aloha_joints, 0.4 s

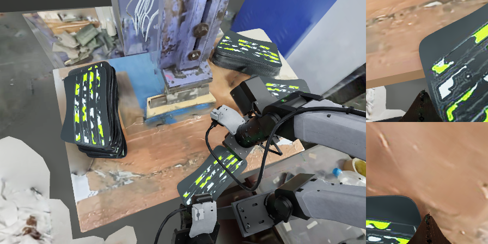R joints 14 74 30 -39 -4 -19, 182 -255 14, 9 9 -99, 53 -85 -3, 0. L joints -100 136 91 -60 -47 -95, 60 -83 0, 76 5 -65, -12 -97 -20, 0. Camera 60 2 574, 36 -24 -90, -28 -95 14
[-1.739, 2.371, 1.586, -1.045, -0.828, -1.655, 0.00, 0.242, 1.285, 0.515, -0.684, -0.072, -0.325, 0.00]

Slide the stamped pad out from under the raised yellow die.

[-1.737, 2.380, 1.619, -1.033, -0.886, -1.666, 0.00, 0.238, 1.281, 0.508, -0.686, -0.039, -0.324, 0.00]
